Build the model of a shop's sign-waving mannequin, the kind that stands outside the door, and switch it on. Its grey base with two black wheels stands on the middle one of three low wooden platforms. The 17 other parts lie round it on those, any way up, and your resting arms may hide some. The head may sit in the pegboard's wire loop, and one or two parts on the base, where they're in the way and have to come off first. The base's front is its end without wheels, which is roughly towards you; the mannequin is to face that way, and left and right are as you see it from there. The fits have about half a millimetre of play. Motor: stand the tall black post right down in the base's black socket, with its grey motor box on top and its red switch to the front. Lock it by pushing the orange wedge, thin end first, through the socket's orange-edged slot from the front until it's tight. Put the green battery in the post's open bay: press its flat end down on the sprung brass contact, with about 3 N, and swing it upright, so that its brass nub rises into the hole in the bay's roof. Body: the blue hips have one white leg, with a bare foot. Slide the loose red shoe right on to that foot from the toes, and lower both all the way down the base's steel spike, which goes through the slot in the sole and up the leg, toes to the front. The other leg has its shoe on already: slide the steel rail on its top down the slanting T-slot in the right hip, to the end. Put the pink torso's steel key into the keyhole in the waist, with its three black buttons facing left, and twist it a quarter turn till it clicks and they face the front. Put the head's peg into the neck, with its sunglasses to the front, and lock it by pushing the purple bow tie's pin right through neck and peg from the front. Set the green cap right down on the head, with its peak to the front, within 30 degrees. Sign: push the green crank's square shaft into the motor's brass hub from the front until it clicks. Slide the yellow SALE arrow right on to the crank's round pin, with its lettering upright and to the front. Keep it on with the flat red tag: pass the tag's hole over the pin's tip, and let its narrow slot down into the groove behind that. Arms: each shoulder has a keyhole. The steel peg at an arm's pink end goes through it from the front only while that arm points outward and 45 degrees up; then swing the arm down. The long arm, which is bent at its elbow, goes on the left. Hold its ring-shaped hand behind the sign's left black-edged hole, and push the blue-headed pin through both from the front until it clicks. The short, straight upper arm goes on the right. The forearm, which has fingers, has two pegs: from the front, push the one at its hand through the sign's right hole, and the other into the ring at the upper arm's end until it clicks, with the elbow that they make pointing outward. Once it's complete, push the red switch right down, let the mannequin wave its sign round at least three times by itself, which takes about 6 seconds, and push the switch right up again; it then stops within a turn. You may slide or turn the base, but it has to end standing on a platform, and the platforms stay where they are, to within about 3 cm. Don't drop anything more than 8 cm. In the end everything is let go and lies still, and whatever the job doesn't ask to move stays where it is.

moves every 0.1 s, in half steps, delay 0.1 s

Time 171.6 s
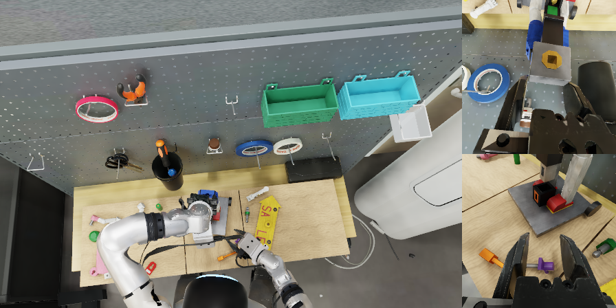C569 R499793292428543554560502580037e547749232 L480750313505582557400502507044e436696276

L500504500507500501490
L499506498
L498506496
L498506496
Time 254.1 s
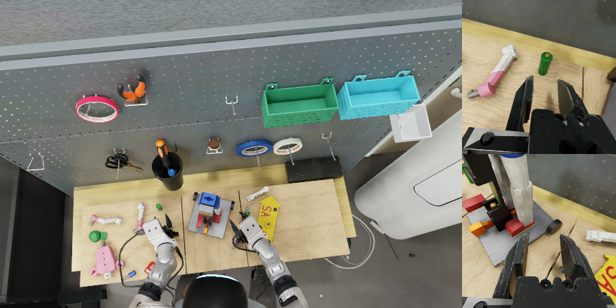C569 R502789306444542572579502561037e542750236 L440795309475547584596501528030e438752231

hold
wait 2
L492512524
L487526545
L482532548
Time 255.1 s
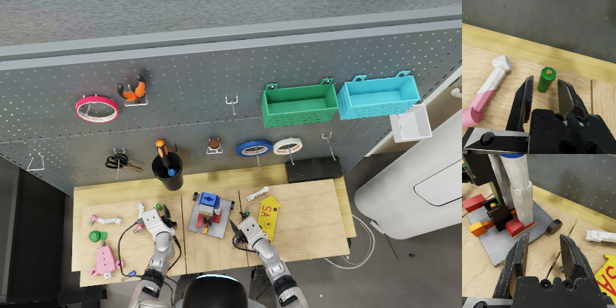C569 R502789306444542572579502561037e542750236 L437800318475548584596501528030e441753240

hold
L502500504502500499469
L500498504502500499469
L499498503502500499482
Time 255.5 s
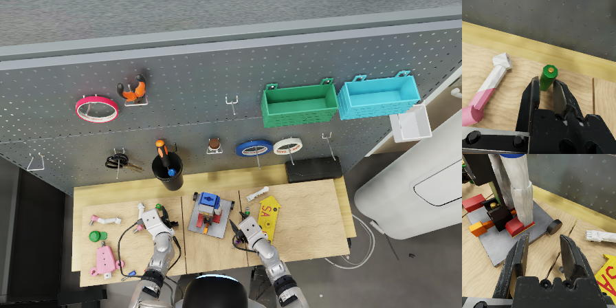C569 R502789306444542572579502561037e542750236 L437800317475548584596500528015e441753240

L499498503500500500485
L499498503500500500485
L499498503500500500485
L499484503
L499472503
L499448503
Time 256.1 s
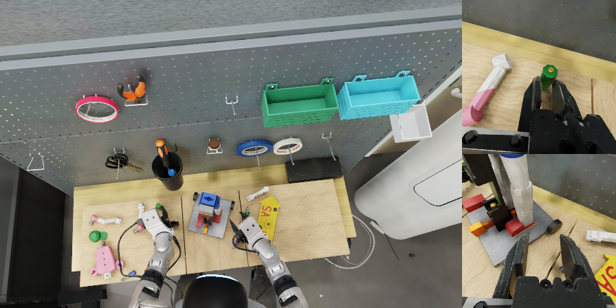C569 R502789306444542572579502561037e542750236 L437798318476548584596500528015e439752239

L502432504
L502448504
L505472504
L501494502
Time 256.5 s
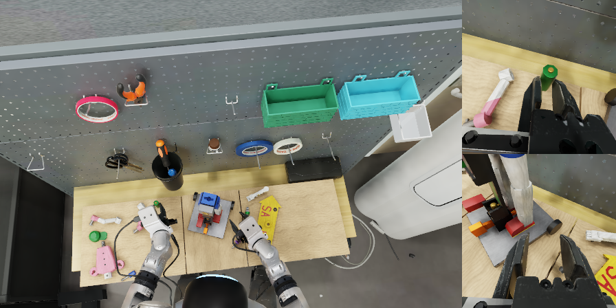C569 R502789306444542572579502561037e542750236 L438790318476548584596500527015e436751237

L496498502
L496498502
L496498502
L496496502
L496496502
L496498502
L498498501
L498496501
L496496502
L496498502
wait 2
L530490484514512502490
L562482468526524502490
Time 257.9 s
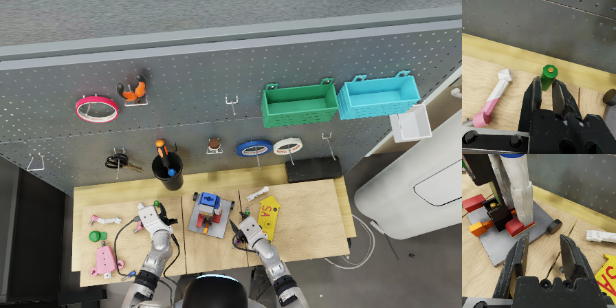C569 R502789306444542572579502561037e542750236 L438791317476548585596499527015e437751235

L606466452545542504490
L632450450555552503490
L633450449555552503490
L625458446551548503490
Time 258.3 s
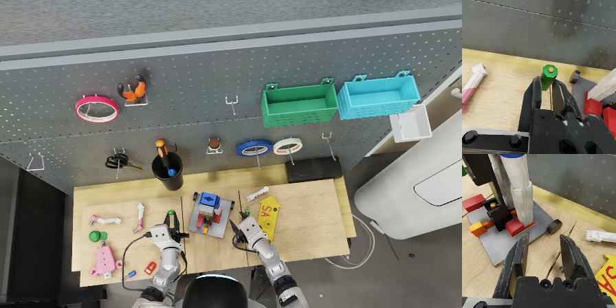C569 R502789306444542572579502561037e542750236 L456785308498523597600496503015e440752228

L615472456539540502490
L610484464528534501490
L594494474516526501490
L580498481511522499490
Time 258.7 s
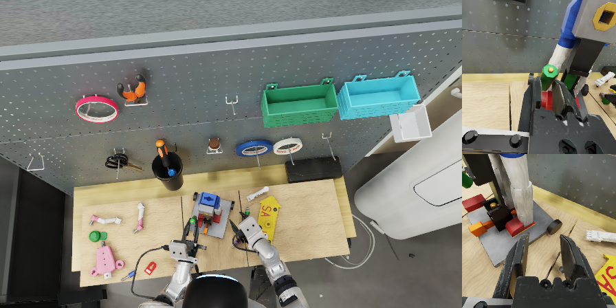C569 R502789306444542572579502561037e542750236 L474781303517503599599498483015e445754227

L549502486504514500490
L528502490503508501490
L516502492
L512502494
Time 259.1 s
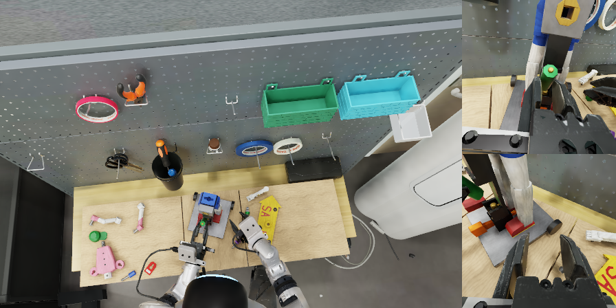C569 R502789306444542572579502561037e542750236 L478781302521501598598500479015e447755228

L512500494
L513500495
L513500495
L513500495
L512500494
L514500493
L511500494
L509500495
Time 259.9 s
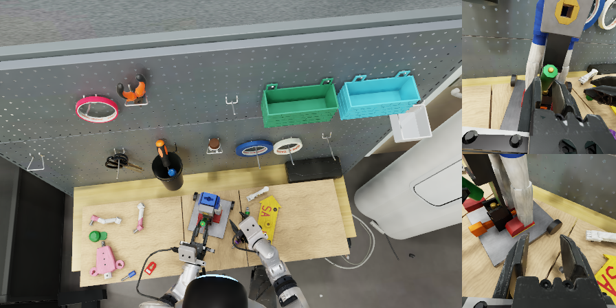C569 R502789306444542572579502561037e542750236 L478781302521501598598500479015e447755228

L509500495
L509500495
L509500495
L505500497
hold
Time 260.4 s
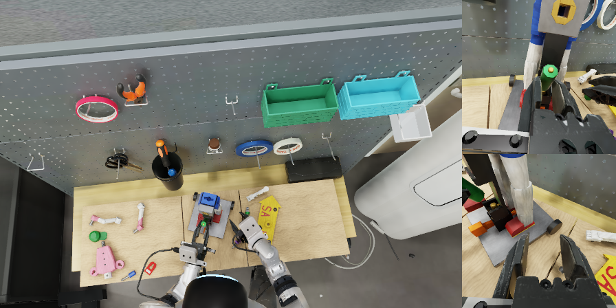C569 R502789306444542572579502561037e542750236 L479781302522501598598500478015e448755229

hold
L504504503
L505510506499502498490
L505510506
L504512507
L505512509498500496490
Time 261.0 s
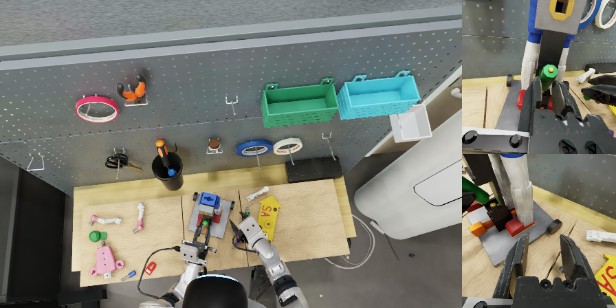C569 R502789306444542572579502561037e542750236 L480782303523500597597500477015e449755230

L503512510
L500508504
L498504501
hold
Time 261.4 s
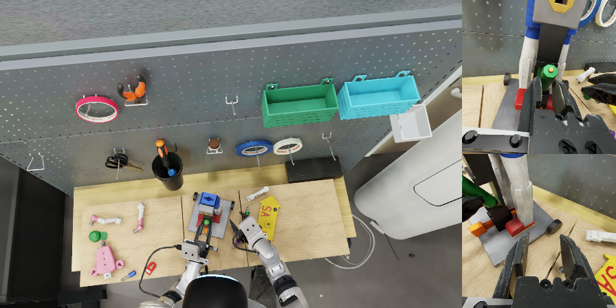C569 R502789306444542572579502561037e542750236 L481783304524501597597499476015e450756232

hold
L496502502
L495502503499498498490
L495502503
L497500504
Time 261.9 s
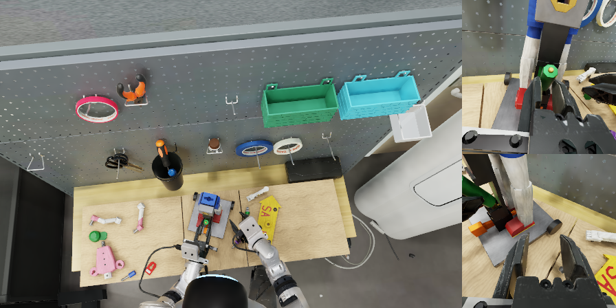C569 R502789306444542572579502561037e542750236 L480783304523501597597498477015e450756232

hold
hold
L499504503496498500490
L499510503492498502490
L499512503492500502490
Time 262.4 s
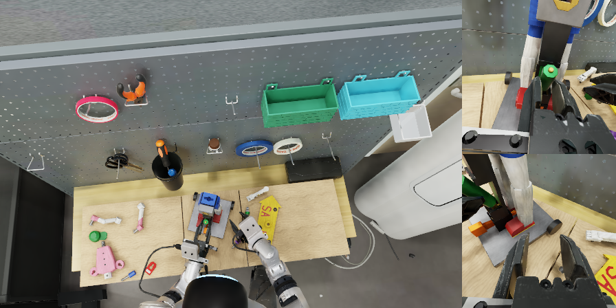C569 R502789306444542572579502561037e542750236 L481784304523503597597498477015e450756232

L498516501490500503490
L498516501489500501490
L498520501488500504490
L497518499488500504490
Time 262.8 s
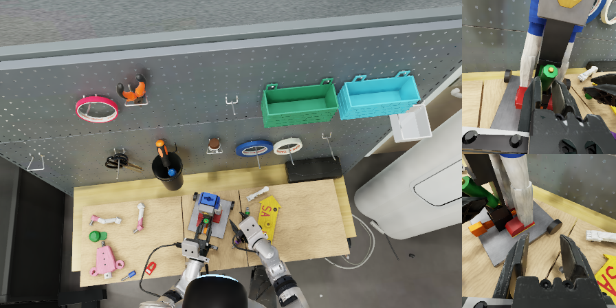C569 R502789306444542572579502561037e542750236 L481784305522505597597496478015e450756231

L499516498491500505490
L499514498493500504490
L497514499495500503490
L497514499495500503490
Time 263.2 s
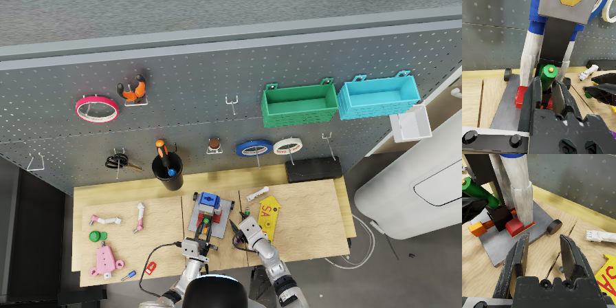C569 R502789306444542572579502561037e542750236 L481784305523507597597496478015e449756231

L497516499494500505490
L497516499494500505490
L497514499494500505490
L499514498496500505490
L499514498495500503490
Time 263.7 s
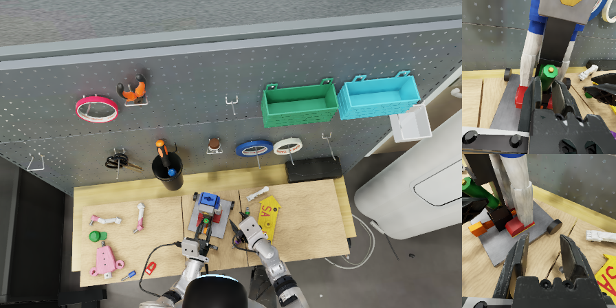C569 R502789306444542572579502561037e542750236 L481784305523507597597496478015e449756231

L497514499496500505490
L497514499494500505490
L497516499494500505490
L499514498494500505490
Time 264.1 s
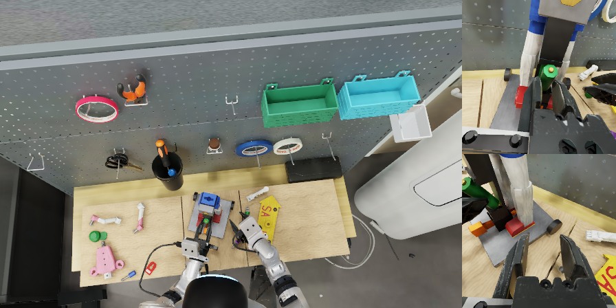C569 R502789306444542572579502561037e542750236 L481784305522506597597496478015e449756231

L497518499494498505490
L497522499494498505490
L495522498494498505490
L495522498492498506490
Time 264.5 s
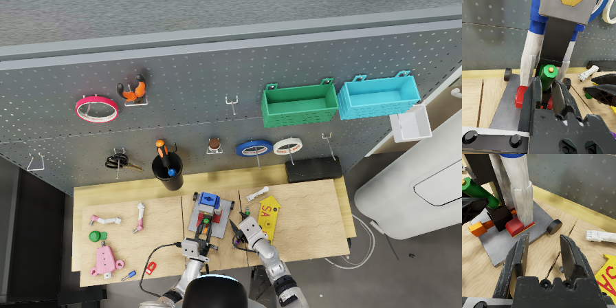C569 R502789306444542572579502561037e542750236 L481784305522506597598495479015e450756231

L496522500492498506490
L496522500492498506490
L496522500492500506490
L496522500490500507490
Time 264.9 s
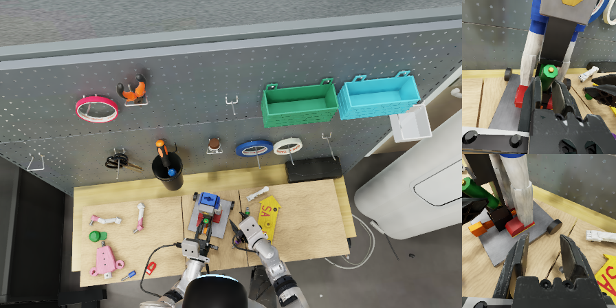C569 R502789306444542572579502561037e542750236 L480785305521505598598495479015e450756231

L496522500490500507490
L497522499490500507490
L497520499492500506490
L496522497492500506490
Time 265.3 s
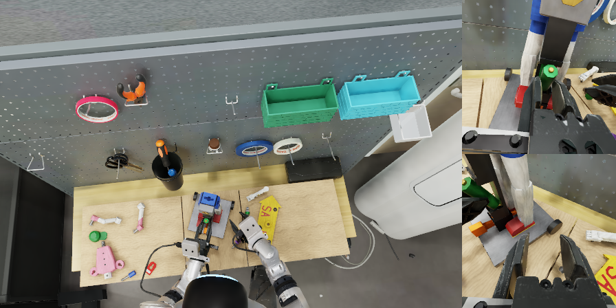C569 R502789306444542572579502561037e542750236 L481785305521506598598495479015e450756231

L496522497493500508490
L496522497493500508490
L495522498492500506490
L495522498490500507490
L496524500476500510490
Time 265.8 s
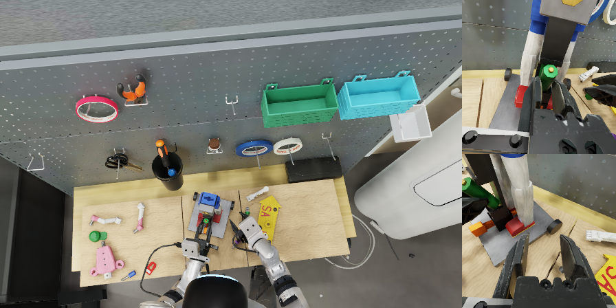C569 R502789306444542572579502561037e542750236 L481785305521505598598495479015e449756231

L499524503463500515490
L502524504450500517490
L504516503451500514490
L503514505451500514490
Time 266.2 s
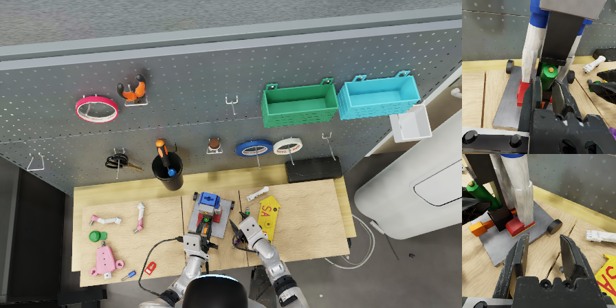C569 R502789306444542572579502561037e542750236 L481786306520527594598498480015e446755230

L502512504451500514490
L498512501464500509490
L498512496480502506490
L497512495492502502490
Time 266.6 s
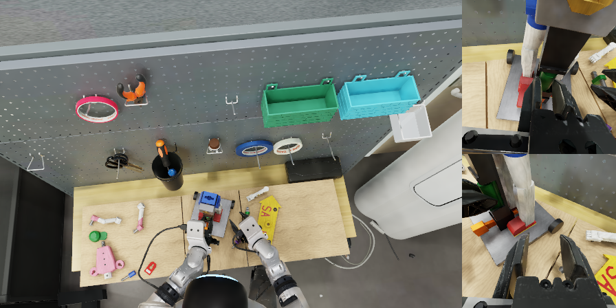C569 R502789306444542572579502561037e542750236 L481787307518546587598499481015e444754231

L497512495495502503490
L497512495495500503490
L497510495495500503490
L497512495495500503490
L495512496495502503490
L495512496495502503490
L497512495495500503490
L497512495495500503490
L497512495495500503490
L495512496495500503490
L495506496
L496500497496500502490
L499496498
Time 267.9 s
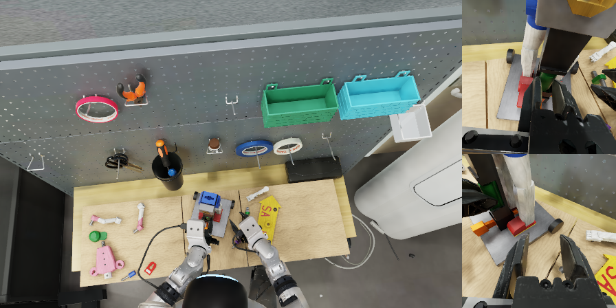C569 R502789306444542572579502561037e542750236 L481787307518547587598499481015e444754232

L502490499501500497490
L502494499
L500496500
hold
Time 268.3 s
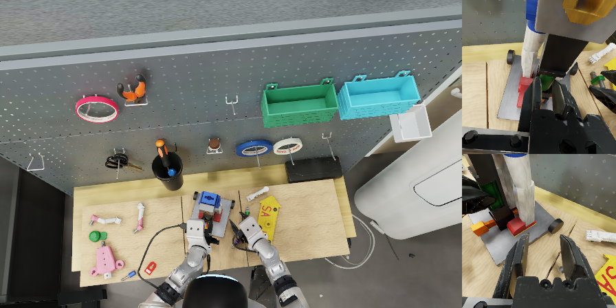C569 R502789306444542572579502561037e542750236 L481786307517546587598499481015e444754232

hold
L500498500500500500514
L500498500500500500512
L497494490500500500510
L494490483
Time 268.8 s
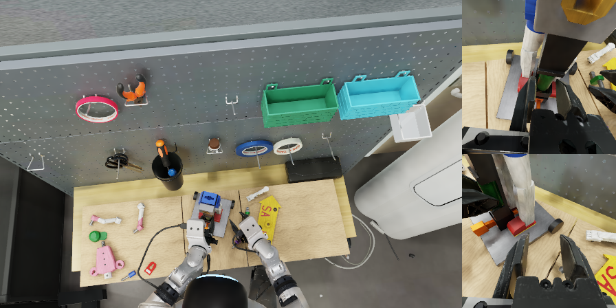C569 R502789306444542572579502561037e542750236 L481786307518547587598498481026e444754231

L494490485
L495488487
L495490487
L494490485
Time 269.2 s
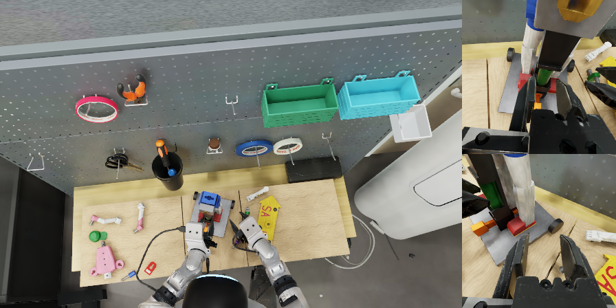C569 R502789306444542572579502561037e542750236 L481785304518547587598497480026e443754229

L494490485
L494490485
L494490485
L495492491
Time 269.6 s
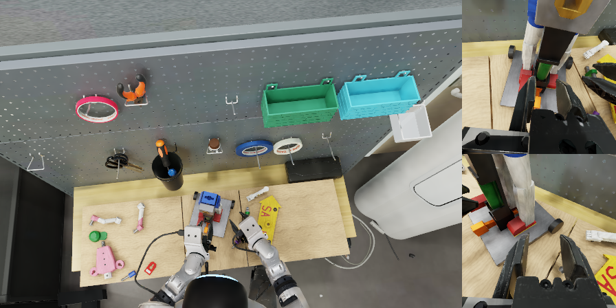C569 R502789306444542572579502561037e542750236 L480783301519547587598497481026e442753227

L497496495
hold
hold
hold
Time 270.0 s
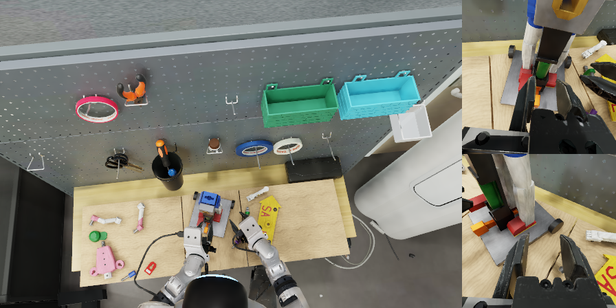C569 R502789306444542572579502561037e542750236 L480783301519547587598497481026e441753226

hold
hold
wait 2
L467502488489500497508
L436506472479500490508
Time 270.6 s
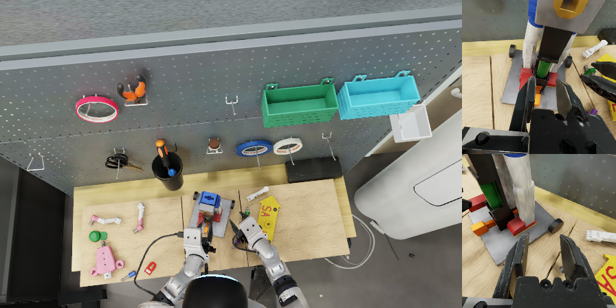C569 R502789306444542572579502561037e542750236 L479783300518548586598498481029e438751225

L398506467469496487513
L380500472466494486509
L365498482466492491513
L360496487467490492509
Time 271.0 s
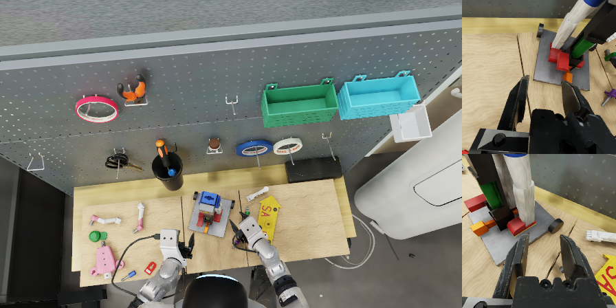C569 R502789306444542572579502561037e542750236 L458786293519564574598490483044e428743221

L358496490466486495512
L351500487463484499508
L350496481457480500512
L348492475449478502509
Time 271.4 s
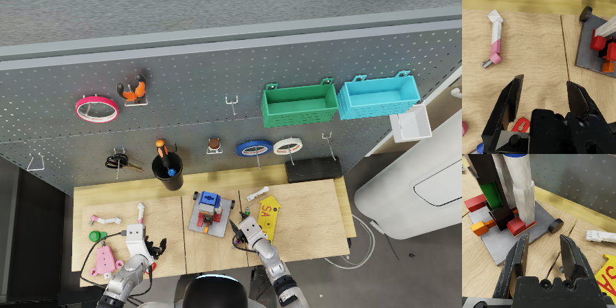C569 R502789306444542572579502561037e542750236 L435787289515580558599487492058e418731223

L349488470445476502510
L350486467443474503506
L362508454442464505500
L371534438438458510500
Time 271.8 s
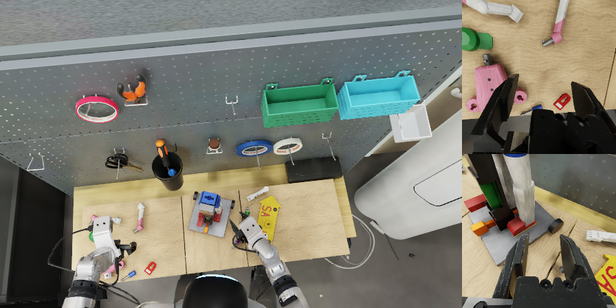C569 R502789306444542572579502561037e542750236 L411786283507595529599490507067e413722233

L403550431445460511500
L416546429451466514500
L447530446470478511500
L466510473486486507500
